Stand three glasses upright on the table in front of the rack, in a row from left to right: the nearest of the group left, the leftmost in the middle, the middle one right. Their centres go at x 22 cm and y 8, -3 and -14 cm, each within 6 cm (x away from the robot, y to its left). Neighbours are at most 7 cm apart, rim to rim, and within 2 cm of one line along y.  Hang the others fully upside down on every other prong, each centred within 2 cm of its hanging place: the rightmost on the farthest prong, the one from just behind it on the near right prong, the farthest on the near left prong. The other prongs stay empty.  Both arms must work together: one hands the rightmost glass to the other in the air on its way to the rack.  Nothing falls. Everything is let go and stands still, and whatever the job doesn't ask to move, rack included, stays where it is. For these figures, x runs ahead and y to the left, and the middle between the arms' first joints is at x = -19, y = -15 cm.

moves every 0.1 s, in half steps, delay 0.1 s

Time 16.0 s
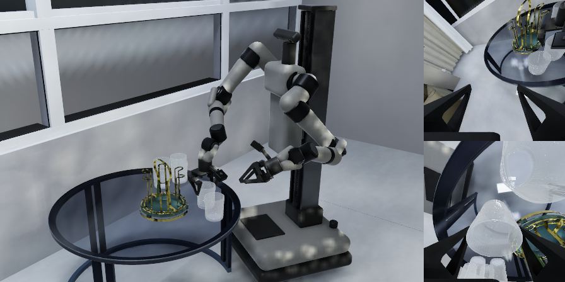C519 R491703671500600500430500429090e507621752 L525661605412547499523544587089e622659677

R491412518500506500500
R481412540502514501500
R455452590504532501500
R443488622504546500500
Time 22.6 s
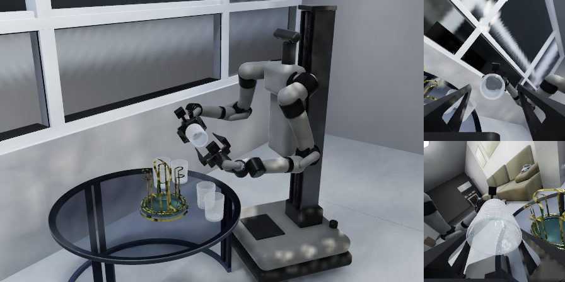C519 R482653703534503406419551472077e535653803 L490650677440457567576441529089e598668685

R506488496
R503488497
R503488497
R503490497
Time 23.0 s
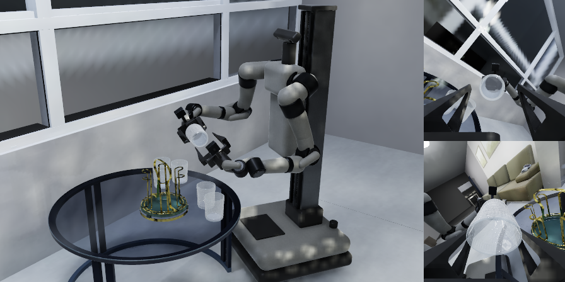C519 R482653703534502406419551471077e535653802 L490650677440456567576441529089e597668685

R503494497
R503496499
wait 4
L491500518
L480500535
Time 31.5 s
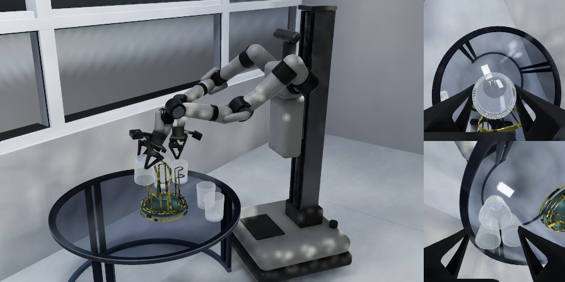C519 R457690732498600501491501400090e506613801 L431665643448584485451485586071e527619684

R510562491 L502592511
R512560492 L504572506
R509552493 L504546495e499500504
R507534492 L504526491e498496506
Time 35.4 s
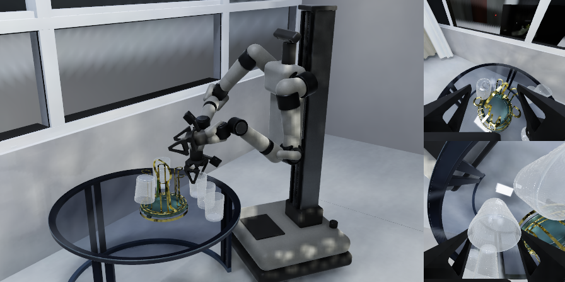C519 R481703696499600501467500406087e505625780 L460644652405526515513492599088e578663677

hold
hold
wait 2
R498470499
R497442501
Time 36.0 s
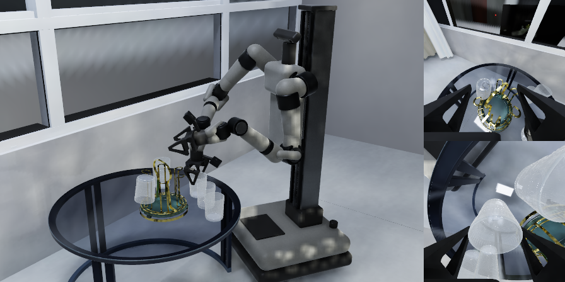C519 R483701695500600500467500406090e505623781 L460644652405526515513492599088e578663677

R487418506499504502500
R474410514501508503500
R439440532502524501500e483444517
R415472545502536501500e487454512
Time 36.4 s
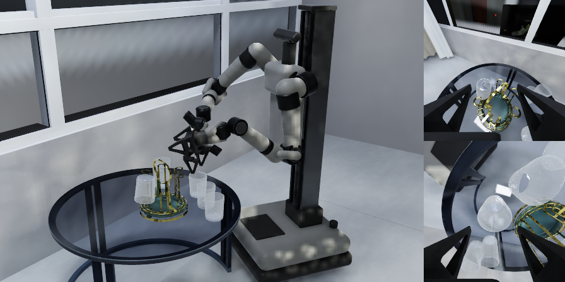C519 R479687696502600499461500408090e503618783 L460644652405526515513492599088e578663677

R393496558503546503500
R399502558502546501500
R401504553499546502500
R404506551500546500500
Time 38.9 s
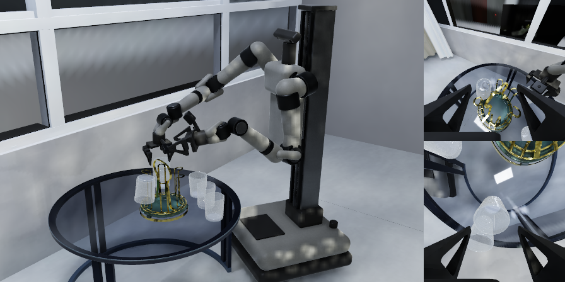C519 R439695717499600501414499449090e501616778 L460644652405526515513492599088e578663677

R506554500
R503536497
R504524500
R502510501500500500460 Le506498489
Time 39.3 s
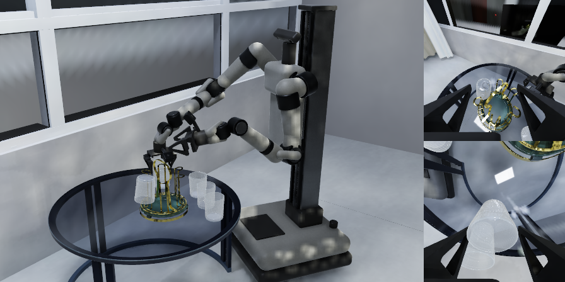C519 R439703717499600501414500449090e501620775 L460644652405526515513492599088e578663677

R501504503500500500460 Le506498489
R503504503501500498460 L500502494
R502506505501500498460
R503504503501500498460
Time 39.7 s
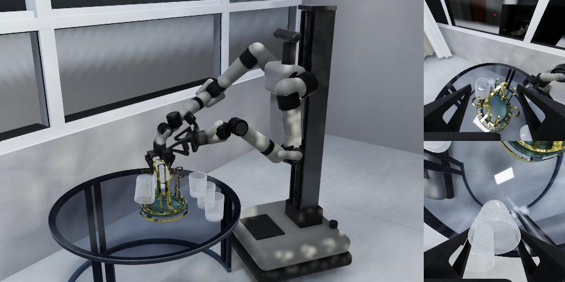C519 R439703717499600500414499449076e501620775 L460645653405526516514491599088e579663676

R505478498 L507500505507504503500
R506450489 L514502514515508506500
R516428480485500494490 L522506526523514507500
R519416479473500492490 L530506535529518509500
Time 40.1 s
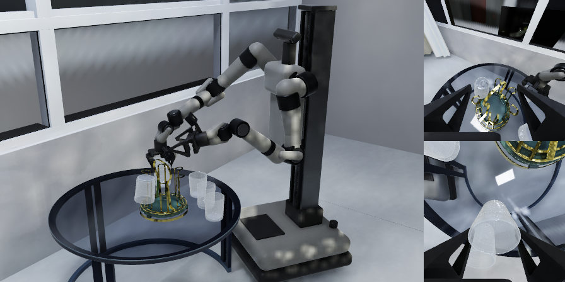C519 R443694711503600492415499448076e502618781 L463646655405522524520481596088e581665679

R527434497466502489490 L530504533531518509500
R534450506461502485490 L530504535533518510500
R541460505457502484490 L530504535533518510500
R549466501458502482490 L531504531533518510500e524508515
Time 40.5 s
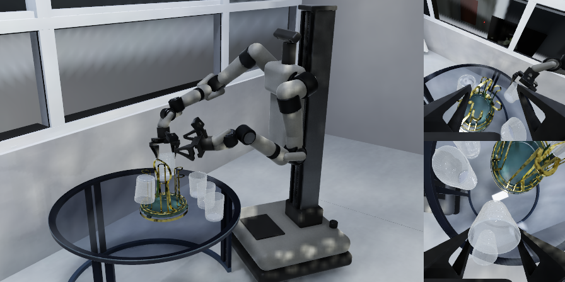C519 R449683710512594467414494450076e504618792 L468647660408511536531465589088e584667683

R548462497456500481490 L530504533533518508500e524506511
R546460496455500483490 L531508531531518508500
R543458495455502483490 L531510531531518508500
R547460494455500483490 L532508529531518508500
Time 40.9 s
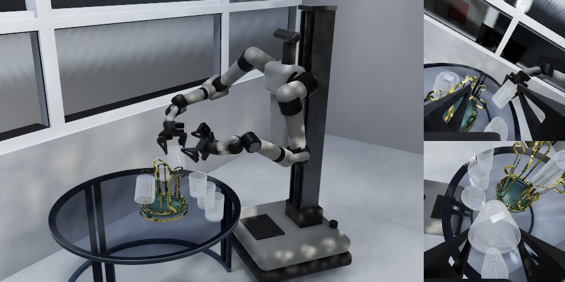C519 R459674708523576439412489453076e509621803 L475647665412496548543450575088e588668687

R548458492455500483490e529512541 L532506529533518508500
R550458493455500483490e529512537 L532508529533518508500
R547456494455500483490 L532508529533518508500
R545454494455500483490 L532506529533518508500e524502511
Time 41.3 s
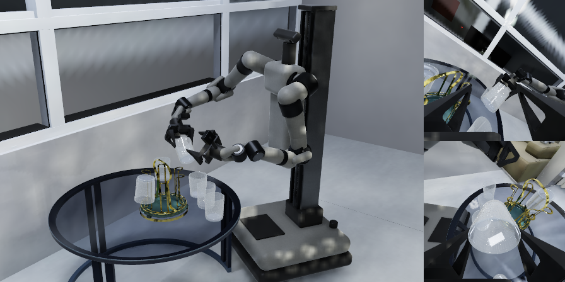C519 R469665705531548418411485457076e516625810 L481648671419481556554439557088e591669691

R548456490454500480490 L532504529533518508500e524502509
R549454489453500482490 L534508530531518509500
R544458491457500484490 L532508527527516508500
R539460493461500485490 L529506526528516506500
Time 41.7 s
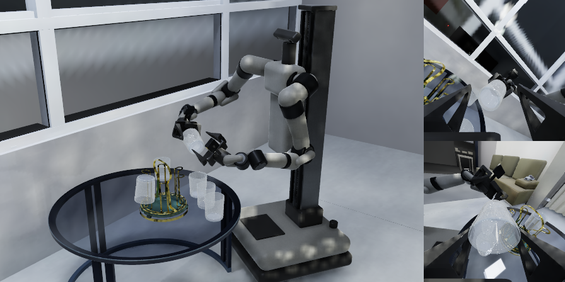C519 R478657703535516408409484462076e521631813 L487650675427465558563432538088e594669693

R527470495472502489490 L521500519521512506500
R519474494479500492490 L513500516513508505500
R508480495488500498490 L507498509507506503500
R501486496 L504496506506504502500
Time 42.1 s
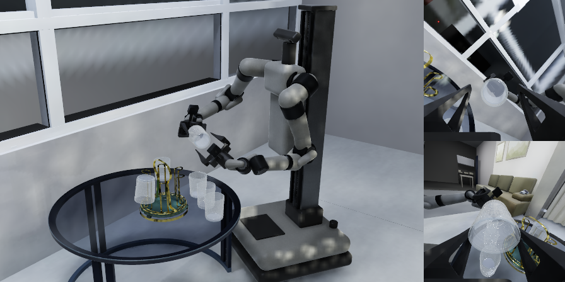C519 R482654703535502406408484465076e525635814 L490651678431458559566430528088e596669695

R501490498 L503496503
R501490498 L503494503
R501490498 L503494503
R501490498 L502494505
R501492498 L501498503
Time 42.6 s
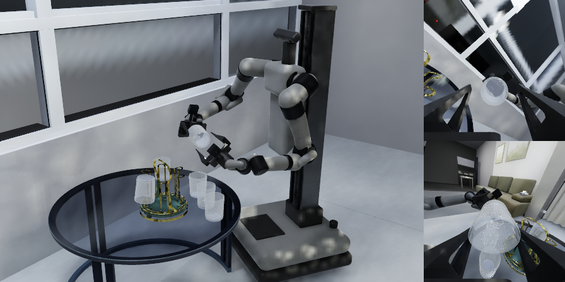C519 R482653703535502406408484465076e525635814 L490650678431457559566430527088e596669695

R501494498
hold
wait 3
L498504516
L497506531
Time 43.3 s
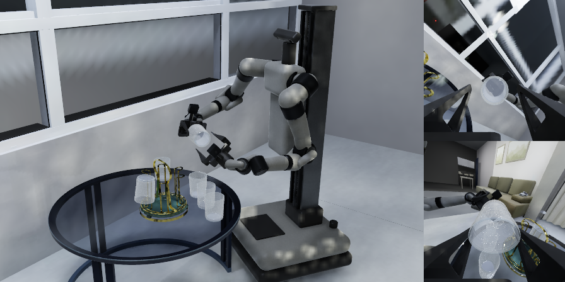C519 R482653703535501406408483465076e525635814 L490651681433456559567430524088e596669696

L492508538
L487506529
L486502527
L489502511
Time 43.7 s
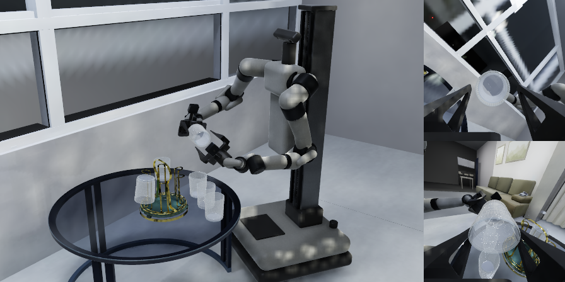C519 R482652703535501406408483465076e525635814 L488651687433455560568430523088e597670698

L491502507
L490502509
L491502512
L493502508e508500497
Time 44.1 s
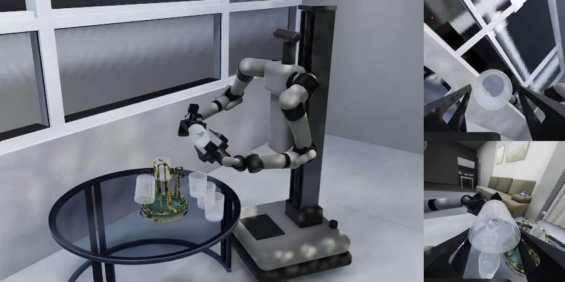C519 R482652703535501406408483465076e525635814 L487651690433455559567430524088e597670699

L493504508e508500495
L495502507
L496504505
L493504506
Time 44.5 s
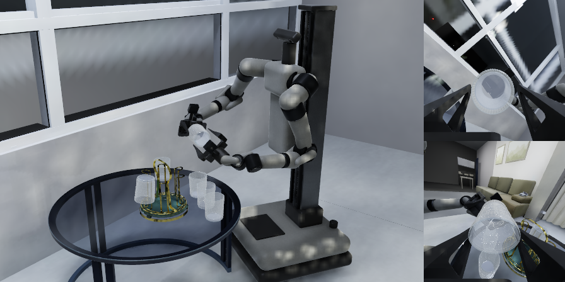C519 R482652703535501406408483465076e525635814 L486651692433455559568430524088e598670699

L494504504
L496504499498496499460
L497506497496496499460
L499504497496496499460
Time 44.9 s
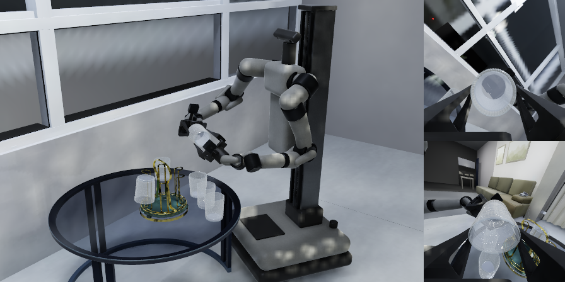C519 R483652703536501407408483465076e525635814 L486651693433455559567430524072e598670700

L498504499498498499460
L498502499498498499460
L498502499498498499460
hold
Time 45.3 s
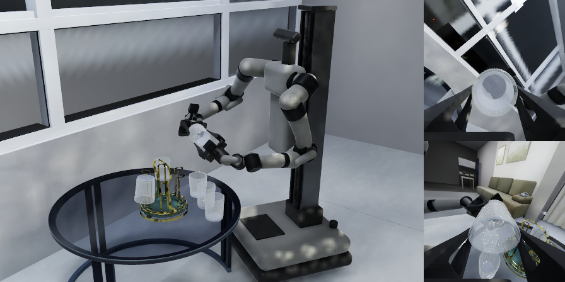C519 R483652703536501407408483465076e525635814 L486651693432456559567430525072e598670700

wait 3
R500500500501500498516
R500500500501500498516
R500500500500500500514
R506506502 L503492499
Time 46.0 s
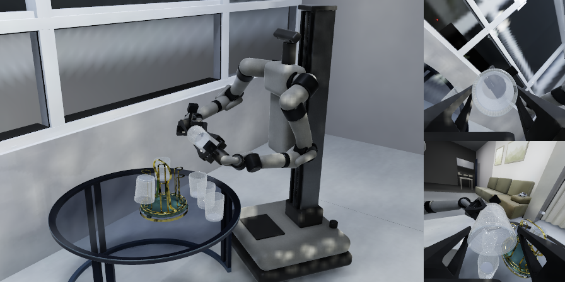C519 R482651702534500406407483466090e525635814 L486653693431458559565429526072e598670700

R506506502 L501490498
R504506501 L501492498
R504506501 L500494500
R492504531 L502496501
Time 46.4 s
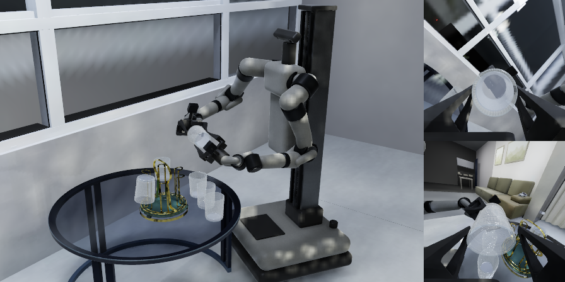C519 R482651703535500406408483466090e525634815 L486653693431457558566429526072e598670700

R479502561
R463514576513504500500 L497498490489500496490
R457530576525506503500 L492500482478500492490
R457536557537506505500 L483502470460500487490
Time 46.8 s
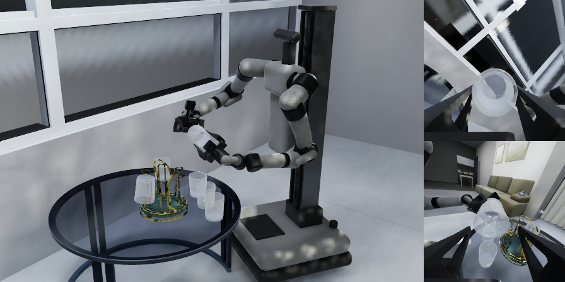C519 R475654716533510406407485466090e524628819 L485652690430464562564430532072e597669695

R455540541547508507500 L479508466453500482490
R453538529550508510500 L479506460449500481490
R452536525549508512500 L479504460449500481490e485480409
R457540522550510510500 L479504458449500481490e486474407
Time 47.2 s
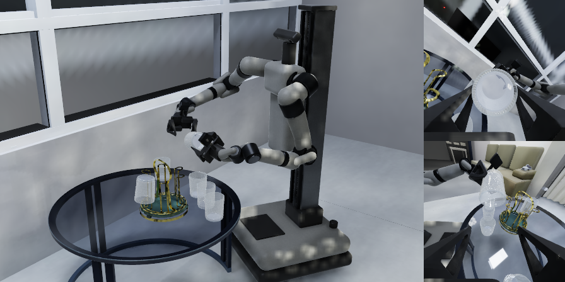C519 R466661722527540413406490466090e521620821 L481653684428491569557436551072e594667683

R457538522550510510500 L482504457449500481490
R455536524550508510500 L480504456449498483490
R453534523550508510500 L479504454449498483490
R455534517548508509500 L481504454449498483490
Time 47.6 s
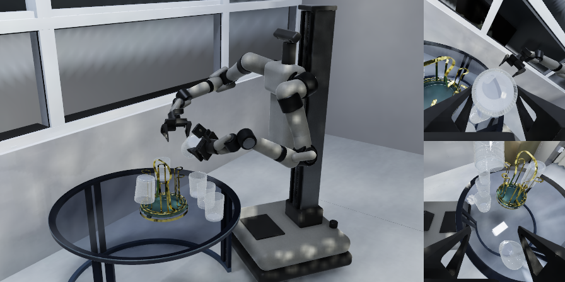C519 R457670728517571432405495471090e516614818 L478654675429523567550450571072e590660666

R457536518548508509500 L480504456449498483490
R457534518548508509500 L479504454447498482490e475434418
R458532516548508509500 L480504450449498483490e473426419
R458532516548508509500 L482502446449498483490
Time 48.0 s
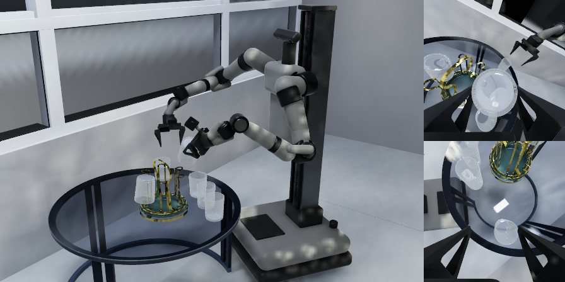C519 R448679733508592461403498476090e510612810 L474654668434552554546470584072e584649652

R458532516548506509500 L481504444448496480490
R461528513542506507500 L481500448451496484490
R465524508538506508500 L481494448456496488490
R475518503528504506500 L486496456467496492490
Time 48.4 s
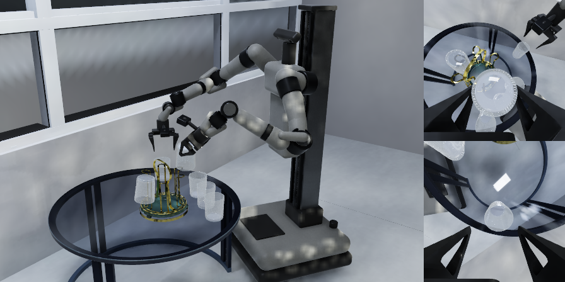C519 R439686738501600492402499481090e505611799 L471655661443574535544492590072e578636642

R485512499518502503500 L489494466476496495490
R493506502510502502500 L495498474486496497490e497472486
L496498482492496499490e500482489
L499500487
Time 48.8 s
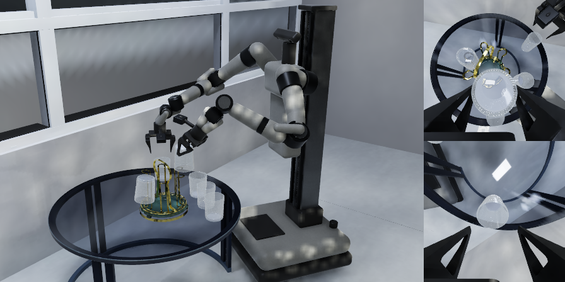C519 R437687738499600500402499483090e503611793 L470655657445579527543498590072e575630639

L498500489
L497500490
L497500490
L498498493
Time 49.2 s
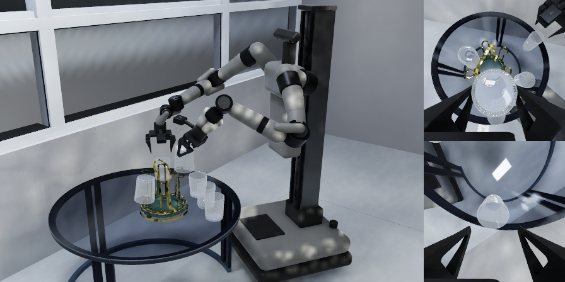C519 R438687738499600501402499482090e503611793 L470655657445579526542499591072e575629639

L498498495
hold
hold
hold
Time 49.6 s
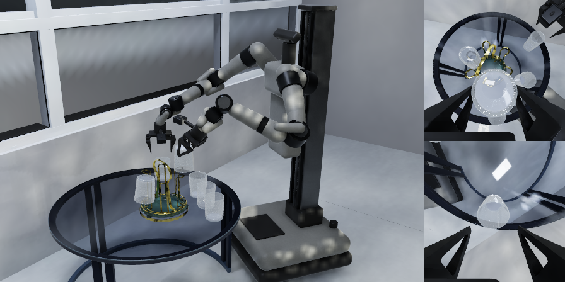C519 R438687738499600501402499482090e503611793 L470655657445579526542499591072e575629639

hold
L492514493
L483528487
L488540491
L497542501
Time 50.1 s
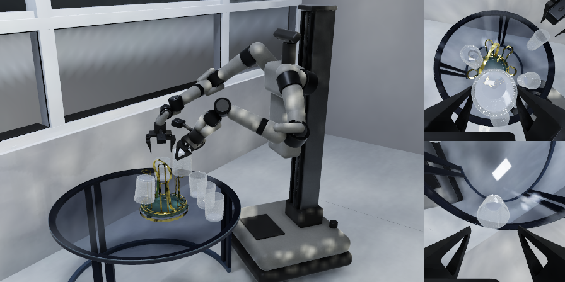C519 R438687738499600501402499482090e503612793 L468661654445580525541501591072e576630639

R503518499 L499558508
R505538498 L500576506
R505554498 L503582503
R506566500 L504582506
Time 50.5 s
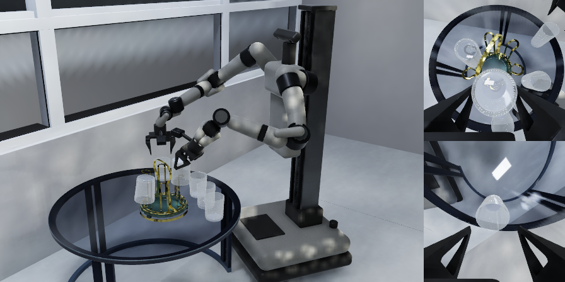C519 R438694738499600502402500483090e503614791 L468675654445580525542501591072e577634641

R503560499 L502564505
R501550496 L500542506
R498530495 L496522505
R495516496 L498516506
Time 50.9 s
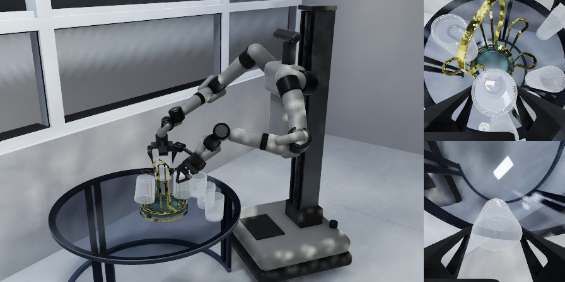C519 R439703738500600502402501482090e503619789 L468683654445580525542500591072e579637643

R494506498497500501460 L500510504502500501519
R494502498497500501460 L500504506502500501519
R497502501497500501460 L500502506502500501517
R497502501497500501460 L500502506
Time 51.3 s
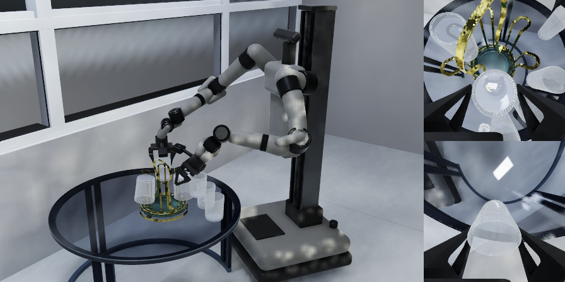C519 R439703738500600502402500482077e503619788 L468683654445579525542501591088e579637643

R497502501499500502460 L502504507
L502504507
L500502504
R501474503498500499490 L507478498
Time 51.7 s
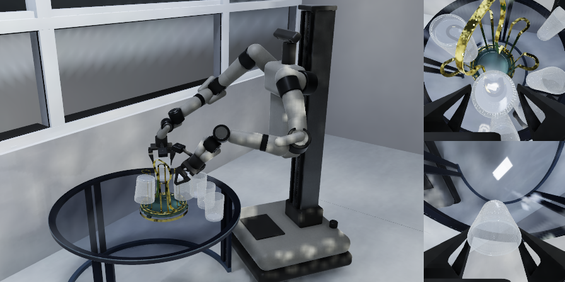C519 R438703738499600501402500482077e504619789 L468683654444579525542500591088e579637643

R503446499 L515458495
R512424490487500495490 L526444495501504503500
R513412482475502493490 L530444494502510505500
R528424476464502488490 L533456508507516509500
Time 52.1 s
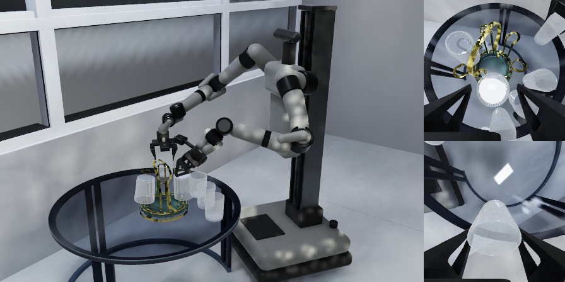C519 R443690733505599486402502481077e505616796 L470669654440575529546503589088e584635640

R539442476459500484490 L535476520511522511500
R547458473458500482490 L534486528511526515500
R550464470458500482490 L532488529511526517500
R547456466455500483490 L533492532513528518500
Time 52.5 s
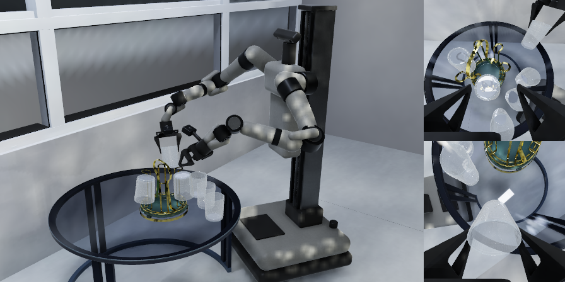C519 R452682727516590460402508480077e509616805 L474664659437566542558504581088e591634638

R547452466455500483490 L534494534513530518500
R544452468454500485490 L533492532513528518500
R549456465455500483490 L532490534513528518500
R550456463455500483490 L530488533513530518500e527500502
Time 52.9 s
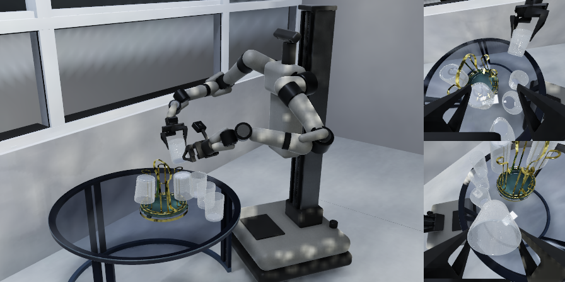C519 R461672719525569433403513477077e514621812 L479660665438552559573509568088e599635639

R550456463455500483490 L530488533513530518500e521500501
R548452463455500483490 L529488526513528518500
R550452463455498483490 L531490527512528519500
R548448463453498482490 L528488528512528519500
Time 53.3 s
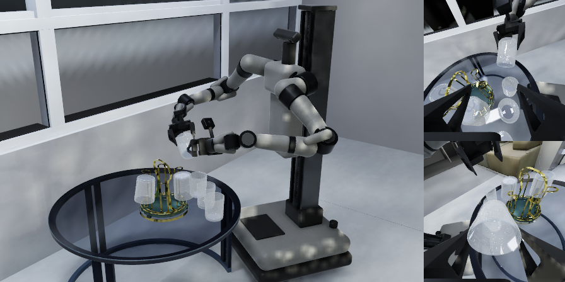C519 R471664711532541415405517472077e520628815 L485656672446538575584516552088e602637640

R548450463453500482490 L527484530514528520500
R544452463456500486490 L524484528513526518500
R544452463458498486490 L522488527513522516500
R529462475469500491490 L516492519508516512500
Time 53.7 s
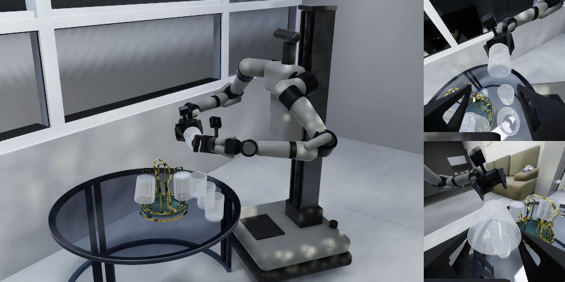C519 R481656705535508407408519467077e526635815 L489652678457524587589526537088e602640642

R520468482479500494490 L513494511506512507500
R506476489488500498490 L509500505504506501500
R503482493494498500490 L504500501
R500486496
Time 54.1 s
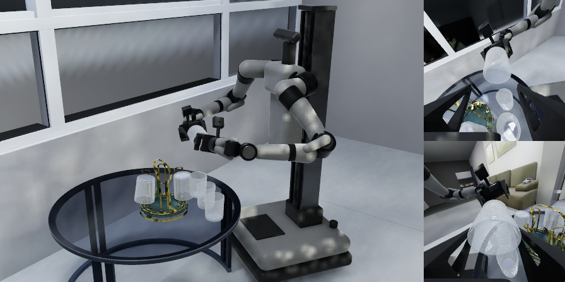C519 R483654703535502406408520466077e528639814 L490652679459521589590528535088e601641643

R500486496
R499486497
R499486497
R499488497
R501492498
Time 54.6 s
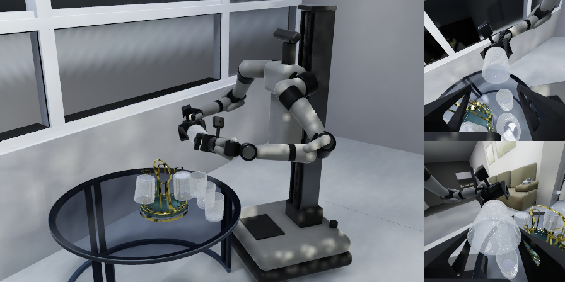C519 R482653703535501406408519466077e528639814 L490652679459521589590527535088e601641643

R503496499
R503496499
hold
hold
